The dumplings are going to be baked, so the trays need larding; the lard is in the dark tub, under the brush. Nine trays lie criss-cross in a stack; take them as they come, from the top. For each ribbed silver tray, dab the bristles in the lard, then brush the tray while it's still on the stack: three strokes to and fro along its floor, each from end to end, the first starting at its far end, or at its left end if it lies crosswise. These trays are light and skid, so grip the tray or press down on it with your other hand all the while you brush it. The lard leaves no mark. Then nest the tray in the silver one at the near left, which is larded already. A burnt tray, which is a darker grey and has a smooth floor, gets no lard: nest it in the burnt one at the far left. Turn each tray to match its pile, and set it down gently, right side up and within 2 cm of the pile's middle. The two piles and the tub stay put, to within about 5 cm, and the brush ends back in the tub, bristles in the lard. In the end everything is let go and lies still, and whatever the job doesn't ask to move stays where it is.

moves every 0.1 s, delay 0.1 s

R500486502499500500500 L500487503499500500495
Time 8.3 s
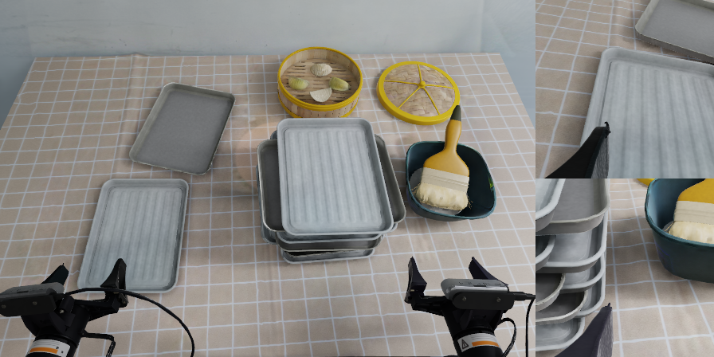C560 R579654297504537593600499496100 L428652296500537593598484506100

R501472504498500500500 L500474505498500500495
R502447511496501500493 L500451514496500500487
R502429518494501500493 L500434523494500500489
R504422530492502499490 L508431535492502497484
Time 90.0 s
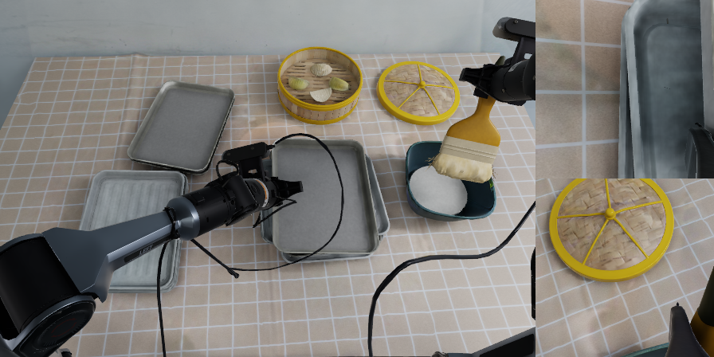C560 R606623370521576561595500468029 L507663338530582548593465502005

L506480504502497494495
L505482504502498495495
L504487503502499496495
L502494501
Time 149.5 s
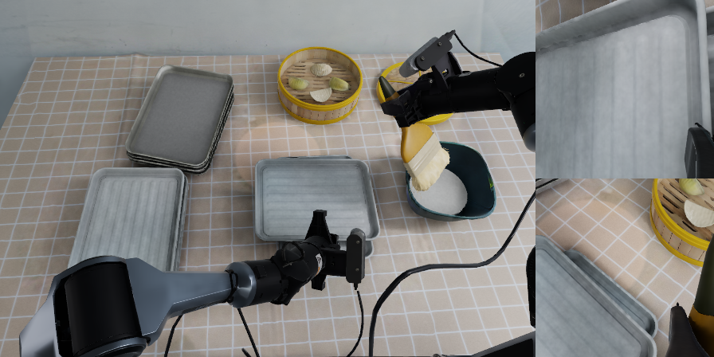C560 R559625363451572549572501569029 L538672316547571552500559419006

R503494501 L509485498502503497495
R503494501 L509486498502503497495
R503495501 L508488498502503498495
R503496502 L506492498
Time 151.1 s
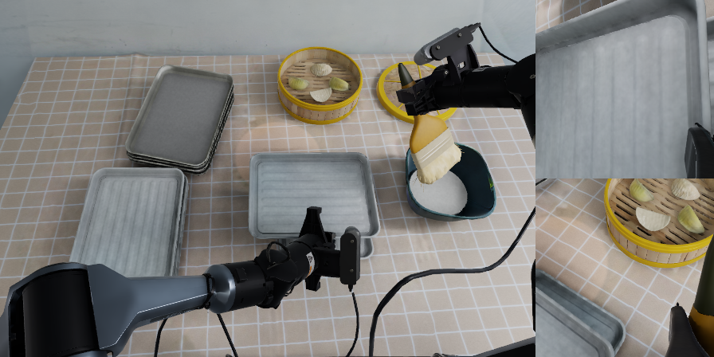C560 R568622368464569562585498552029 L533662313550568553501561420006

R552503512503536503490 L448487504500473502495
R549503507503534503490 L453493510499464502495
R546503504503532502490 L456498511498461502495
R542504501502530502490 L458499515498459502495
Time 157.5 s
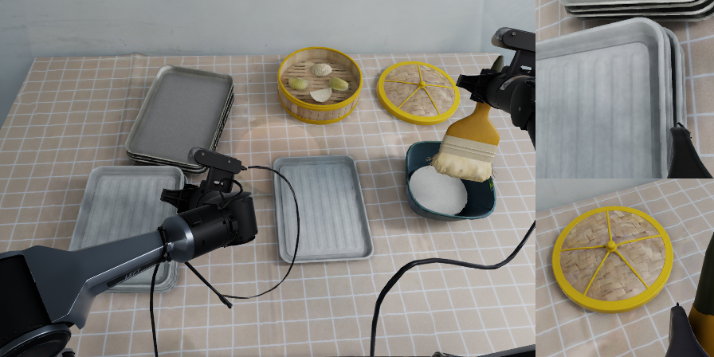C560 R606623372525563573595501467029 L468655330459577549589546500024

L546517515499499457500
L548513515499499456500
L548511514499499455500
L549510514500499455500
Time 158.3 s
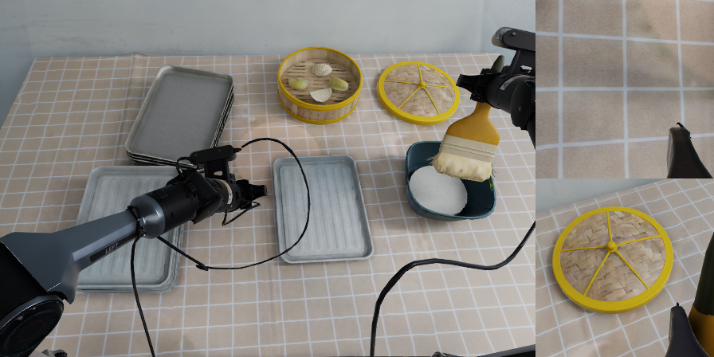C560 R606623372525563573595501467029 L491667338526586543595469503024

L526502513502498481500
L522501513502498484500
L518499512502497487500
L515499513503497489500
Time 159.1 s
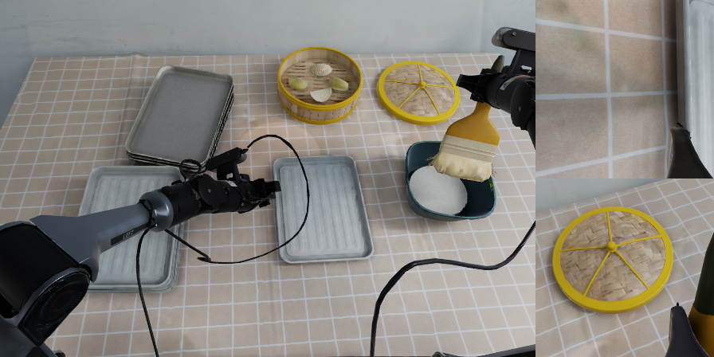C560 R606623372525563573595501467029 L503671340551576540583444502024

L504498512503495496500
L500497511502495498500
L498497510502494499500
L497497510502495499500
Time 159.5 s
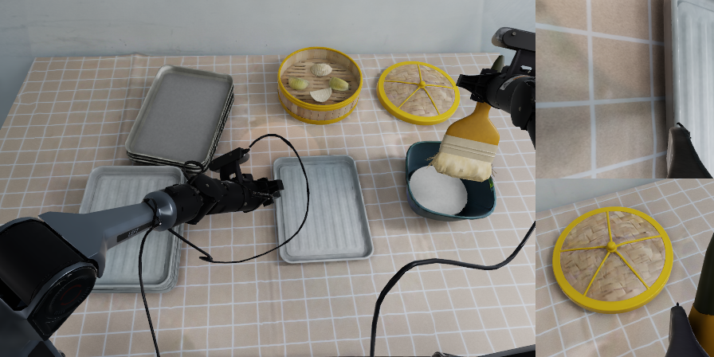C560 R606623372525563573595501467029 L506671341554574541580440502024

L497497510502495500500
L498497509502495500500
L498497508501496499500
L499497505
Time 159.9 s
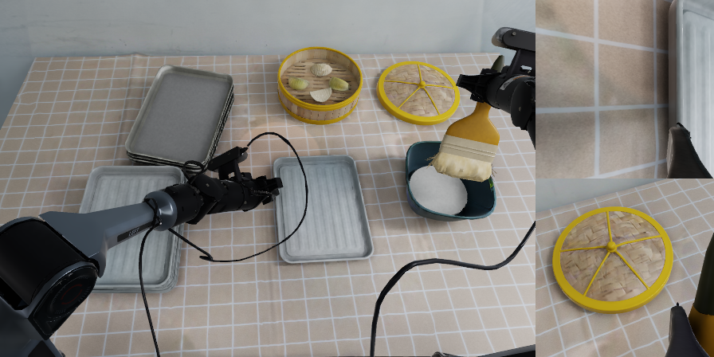C560 R606623372525563573595501467029 L505671343553573543580440505024

L500498503
L501499502
L500499501
hold
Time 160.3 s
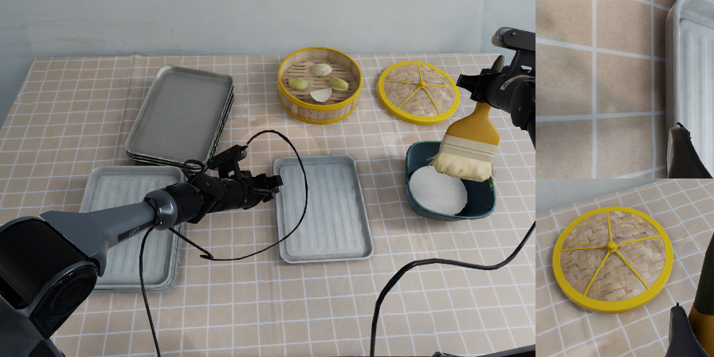C560 R606623372525563573595501467029 L505671343553573544579439505024

hold
hold
R490501503499499500490 L504506504
R480502507499498500490 L508513508
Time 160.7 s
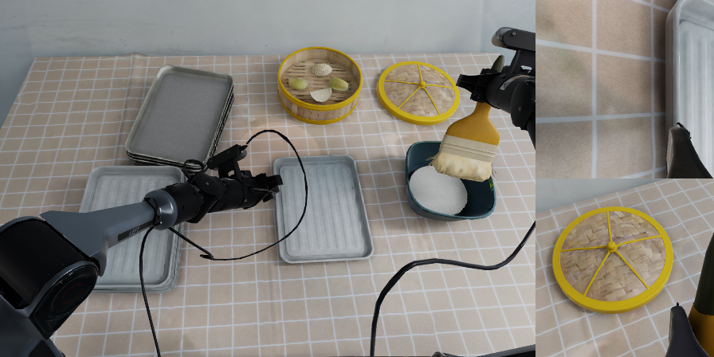C560 R606623372525563573595501467029 L505671344553573544579439505024

R457505514499494500490 L511517511
R438507521498491500490 L513519511
R425510525497488500490 L512515509
R420512526496487500490 L511512507
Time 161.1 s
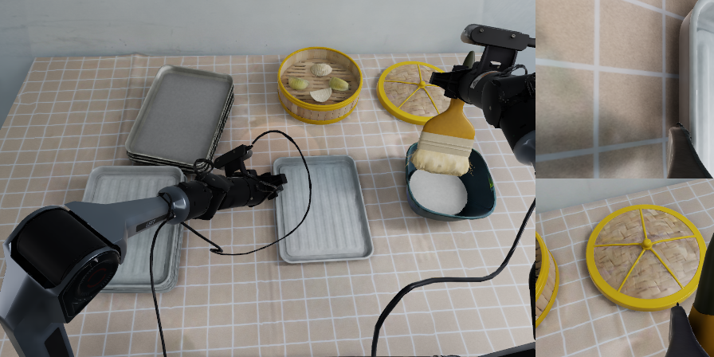C560 R591623376518564575597501475029 L508677348552573544579439506024

R420514525496487500490 L509507503
R420515525496487499490 L507503500
R420517524496487499490 L505500498500501500490
R420519523496487499490 L504499497500501500490
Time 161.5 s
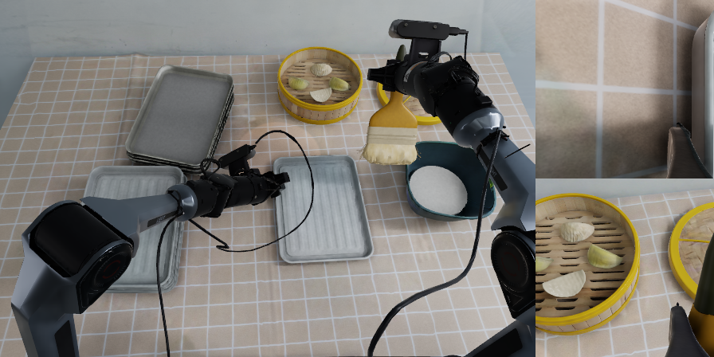C560 R564628385506566575600501492029 L509679350552573545580440506022

R426524521497489499490 L504500497500501500480
R431529519497492499490 L504500496500501500484
R447538514498496500490 L504500497500501500495
R462544511 L504499497500501500495
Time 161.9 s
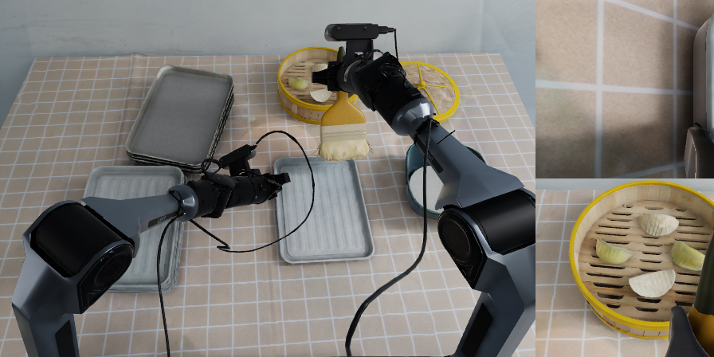C560 R539636391496568573600501505029 L509679350551573546580440506006

R479539508 L503499497500500500495
R489532506 L503499498
R496519503 L503499498
R497510501 L502499499
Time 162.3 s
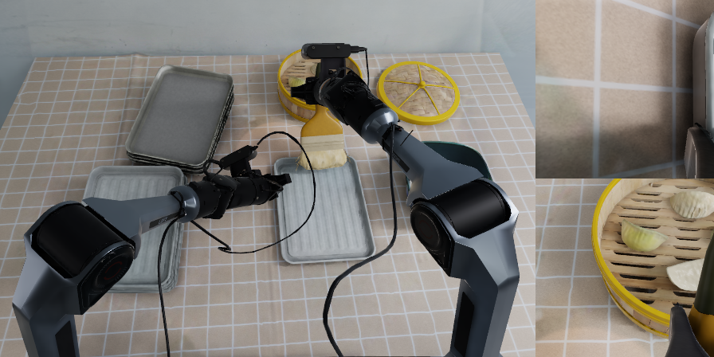C560 R532648394496569573600502504029 L509679350551573546580441506006

R497505500
R497504499
R498504499
R498504499
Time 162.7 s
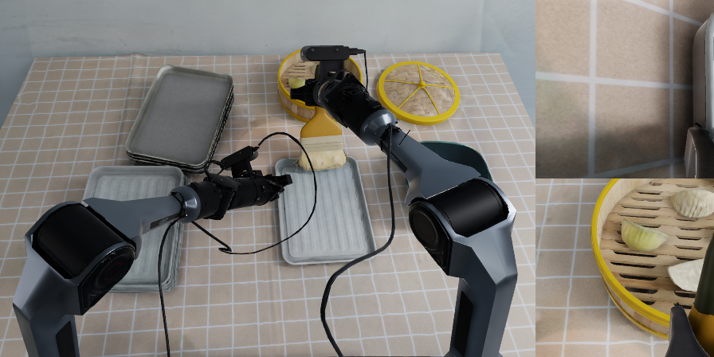C560 R532648394496568573600502504029 L510679349551573546580441506006

R498504499
R499504499
R500503500
hold
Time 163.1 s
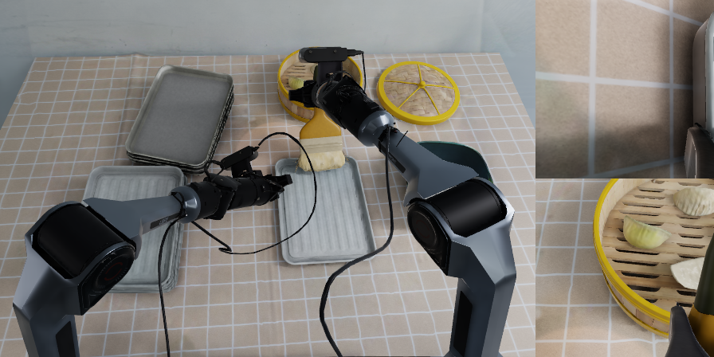C560 R531649394496568573600501505029 L510679349551573546580441506006

hold
hold
hold
R500505500
R500511500
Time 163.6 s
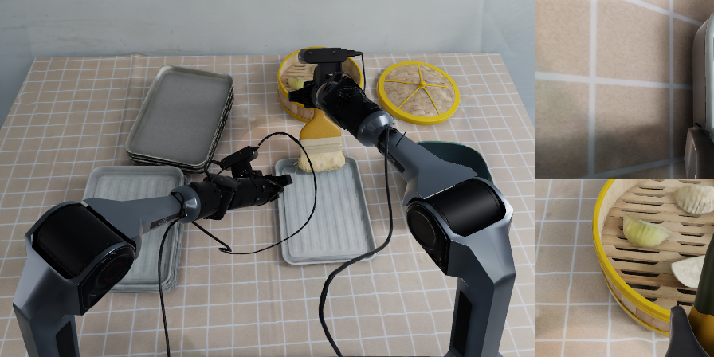C560 R531650394496569573600501505029 L510679349551573546580441506006

R501510494
R501507487
R501503471
R502504456
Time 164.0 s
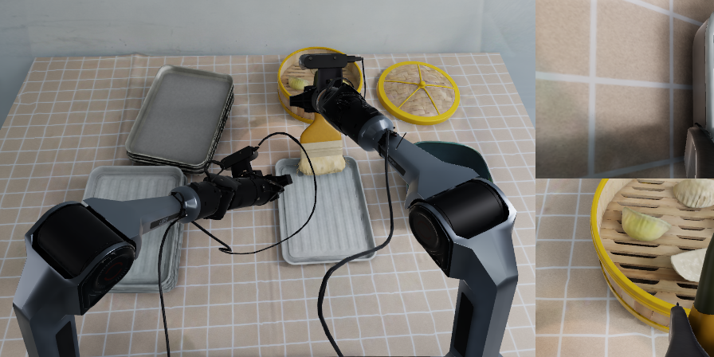C560 R532652391496568573600500505029 L510679349551573546580441506006

R502504441
R503504433
R504503429
R504502428499501501490
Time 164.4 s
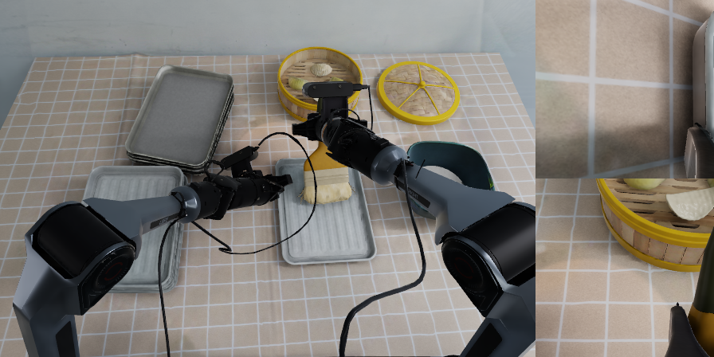C560 R533653371496569573600500505029 L510679349551573546580441506006

R504500436
R505501442
R507500458
R508499471
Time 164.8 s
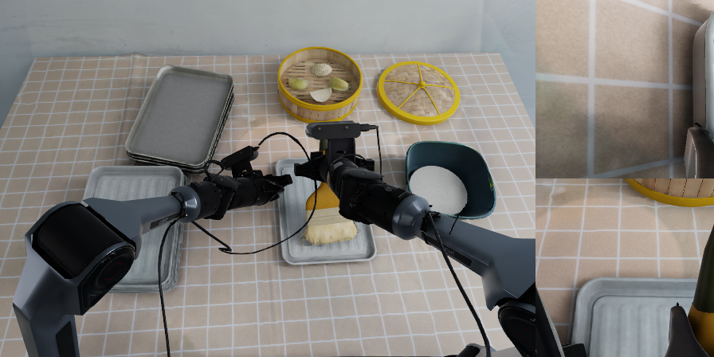C560 R532653350494569572600502507029 L510679349551573546580441506006

R507500492
R505502507
R504501528
R502500545
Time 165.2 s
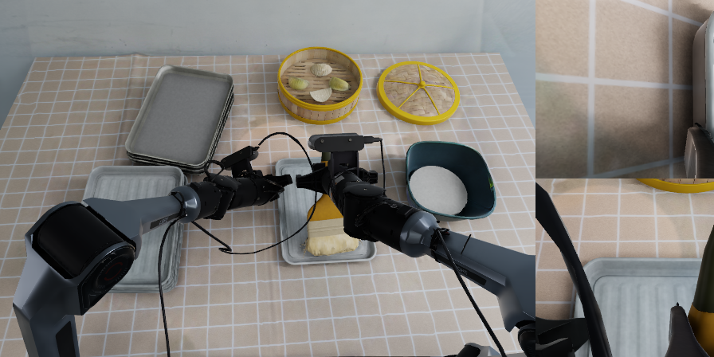C560 R533653347495569573600502506029 L510679349551573546580441505006

R500498562
R499498570
R498498575501500499490
R498498575
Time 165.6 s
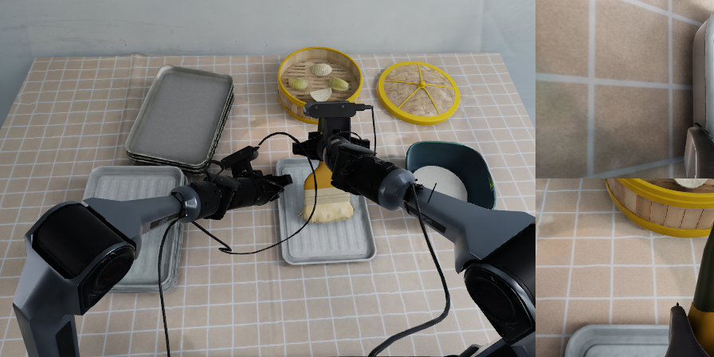C560 R532653367496568573600501505029 L510679349551573546580441505006

R498498568
R499498560
R502499543
R503500530
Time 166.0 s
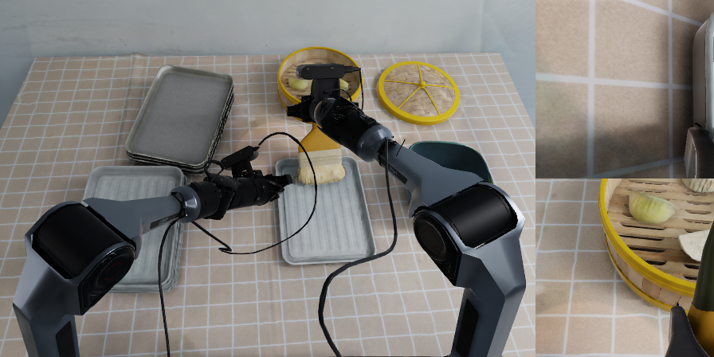C560 R530654389495568573600500506029 L510679349551573545580441505006

R504499509
R504498494
R505499473
R506499457
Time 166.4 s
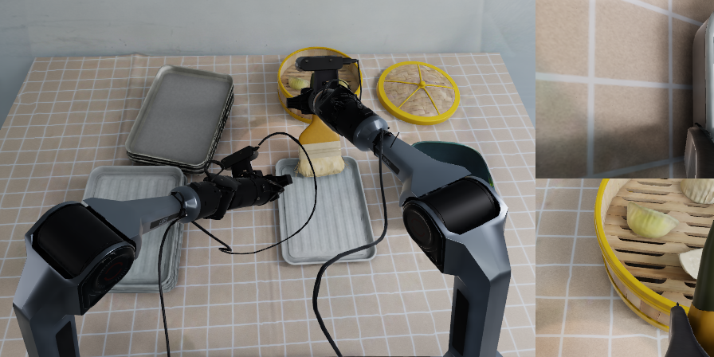C560 R531654392496569572600500506029 L510679349551573545580441506006

R504499441
R502498433
R502497428
R503499427
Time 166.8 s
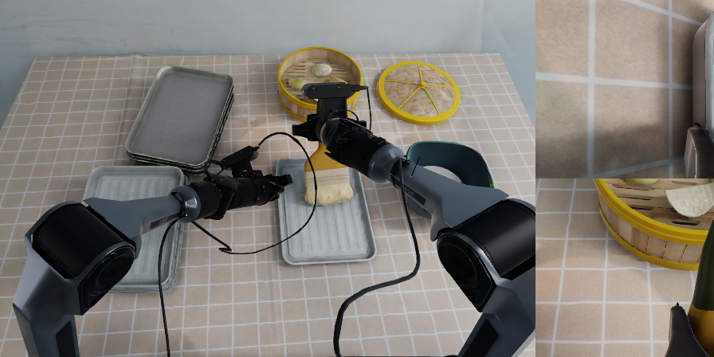C560 R533654372497569572600499505029 L510679349551573545580441506006

R504499434
R504499441500501501490
R505498458
R507499470
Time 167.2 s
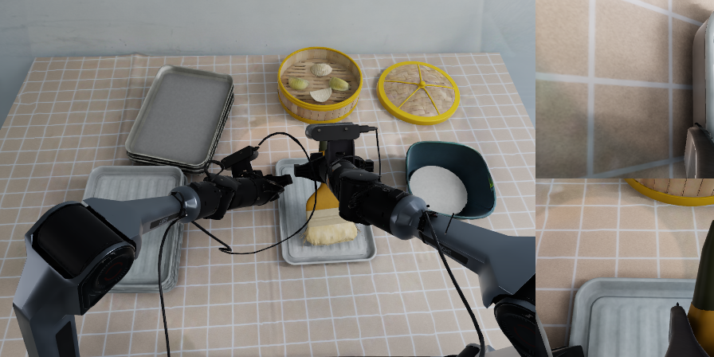C560 R532654350494569572600501507029 L510679349551573545580441506006

R508486487
R507473498
R515460507501504499490
R523452511502506499490
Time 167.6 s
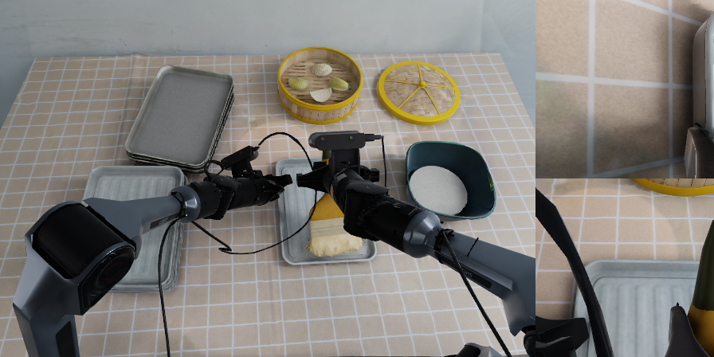C560 R533649346495569573600501507029 L510679349551573545580441506006

R545452512502514499490 L500498500
R563455511503521499490 L499497500
R573458508503526499490 L498490500500500499495
R575459506503527499490 L498484500
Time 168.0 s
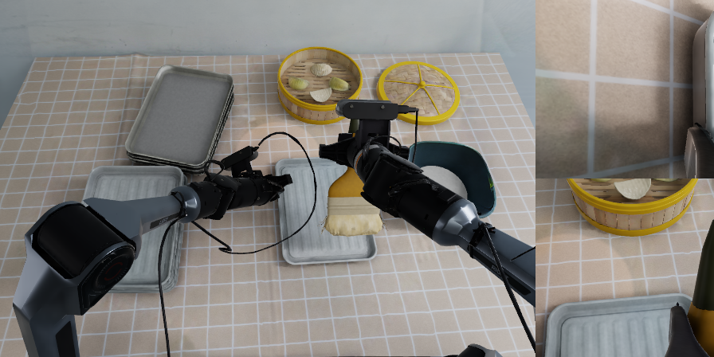C560 R546634350506566575600500492029 L510679349551573545580440506006

R561466504503521500490 L498479499501501498495
R548472503502515500490 L497477500
R527484501501508500490 L498482501
R514491499500504500490 L499489501
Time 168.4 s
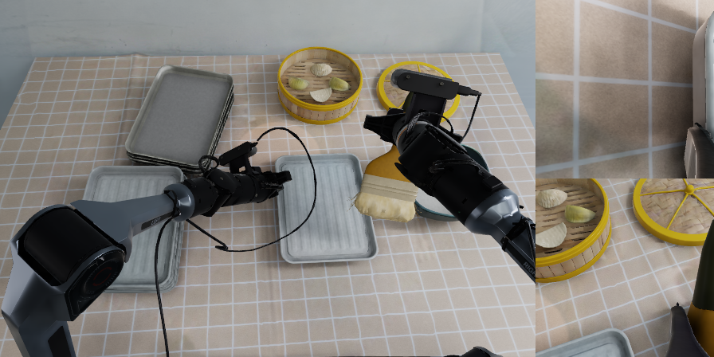C560 R565624352523563574595500470029 L509675348552573544580440505006

R506495499 L500493502
R504496499 L500494502
R503495499 L500494503
R503496499 L500493503
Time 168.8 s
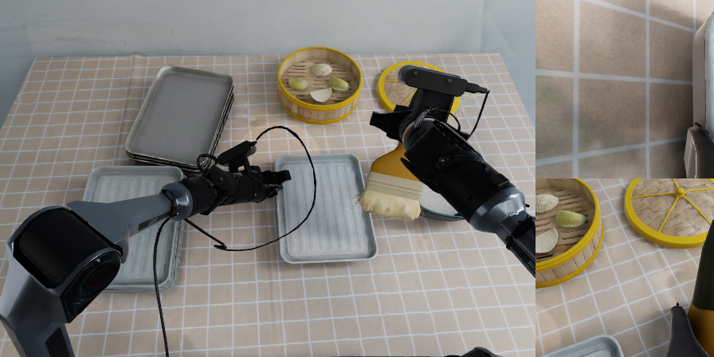C560 R566623352524563573595500469029 L509674348552573544580440505006

R503496499 L500494503
R502498499 L500495503
L500497502
hold
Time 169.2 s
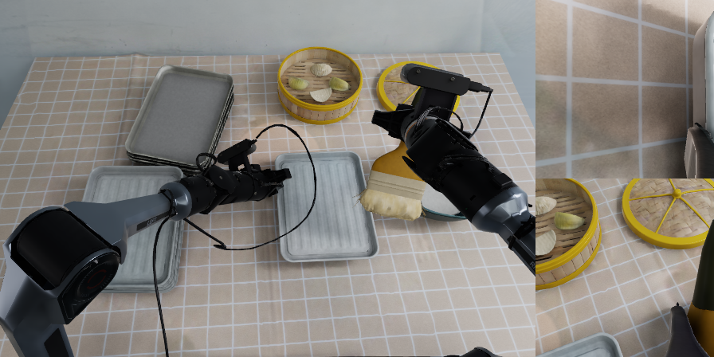C560 R567622352525563573595500468029 L509673349553572544579439505006

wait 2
R512501506 L489491498
R523502512 L479482497
R540504523498499500490 L458471493
R550506532497498501490 L443467488
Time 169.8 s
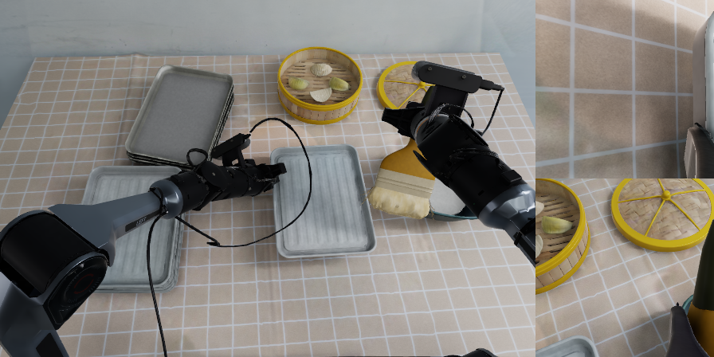C560 R573623354526564572594500466029 L505667349553571546578438504006

R556509538496498501490 L430472486
R558511539495497501490 L424479485498502502495
R554516536496497501490 L421489484498503502495
R550521534496497501490 L420495483498504502495
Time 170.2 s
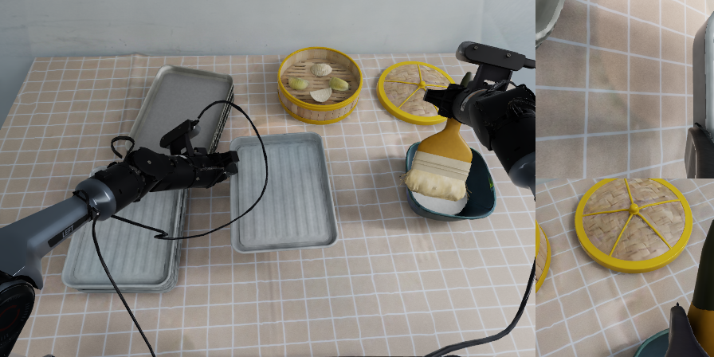C560 R594625365526569568594500465029 L482655347553571547578438505006

R534540528491497504490 L421498482498504502495
R520557524485498506490 L423498482498504500495
R507565516484498506490 L424497482497504500495
R499567508485499506490 L424497481497505500495
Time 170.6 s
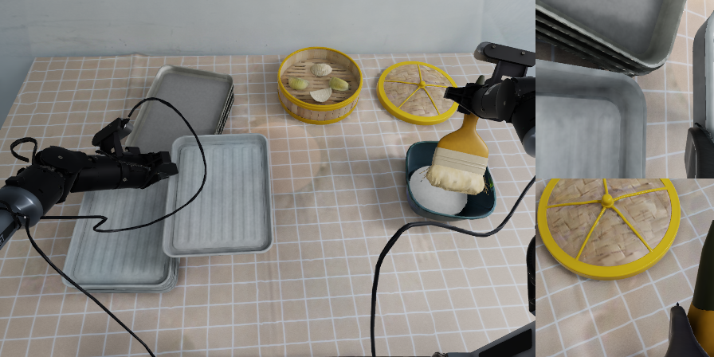C560 R606638373521577560594500467029 L453651344552571546579439504006

R497552503491499504490 L424498481498505500495
R498538502496499502490 L424497483498505499495
R499526502 L431507485498505498495
R499521502 L437515486497504498495
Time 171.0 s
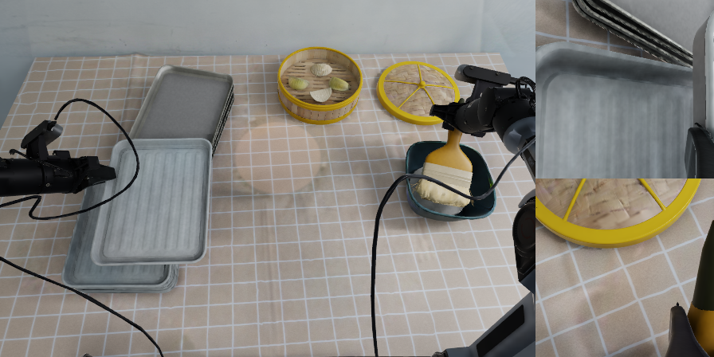C560 R605654374518584551595500467029 L425648339552572545581441502006

R499515501 L460525489497504498495
R499511500 L480530492498503499495
R499508500 L496524495498503498495
R499507500 L503516496498502497495
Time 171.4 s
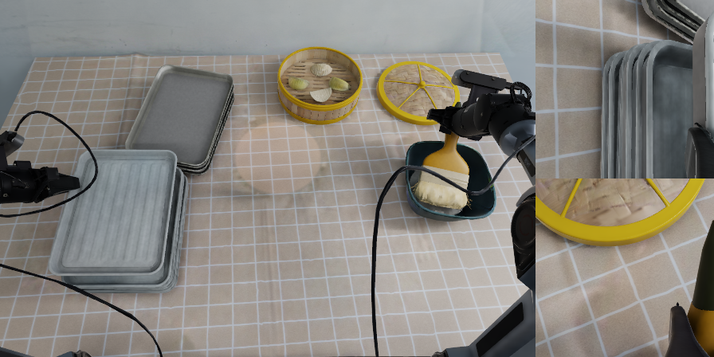C560 R605656374517584552595500468029 L410653337551574544582443500006

R499508500 L505512497497501496495
R499508500 L505510497497500496495
R499507500 L505510497497500496495
R499504499 L505510497497500496495
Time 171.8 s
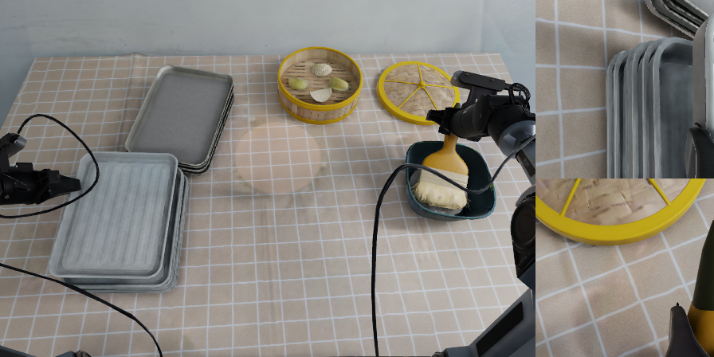C560 R605657374517584552595500468029 L410654337552574543582443499006

L504508497498500496495
L503505498
L502502500
hold
